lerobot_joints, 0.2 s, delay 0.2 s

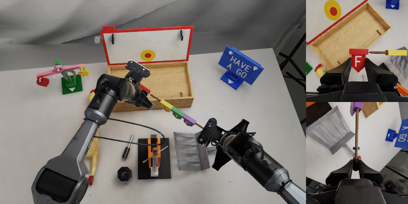R joints 29 82 -57 -19 60 -14, 278 -217 169, 31 -17 -94, 71 -61 35, 14. L joints -25 125 -114 -9 60 18, 471 46 169, 33 -29 -90, -66 -75 0, 35. Camera 94 30 899, 43 -4 -90, -9 -100 0
{"right_j1.pos": 28.9, "right_j2.pos": 82.1, "right_j3.pos": -57.0, "right_j4.pos": -19.1, "right_j5.pos": 60.3, "right_j6.pos": -13.8, "right_grip.pos": 14, "left_j1.pos": -25.1, "left_j2.pos": 124.7, "left_j3.pos": -114.1, "left_j4.pos": -8.8, "left_j5.pos": 60.2, "left_j6.pos": 17.7, "left_grip.pos": 35}

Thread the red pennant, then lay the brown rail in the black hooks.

{"right_j1.pos": 28.8, "right_j2.pos": 82.8, "right_j3.pos": -56.4, "right_j4.pos": -19.7, "right_j5.pos": 61.2, "right_j6.pos": -13.6, "right_grip.pos": 0, "left_j1.pos": -24.9, "left_j2.pos": 126.7, "left_j3.pos": -117.0, "left_j4.pos": -8.8, "left_j5.pos": 63.5, "left_j6.pos": 16.8, "left_grip.pos": 0}
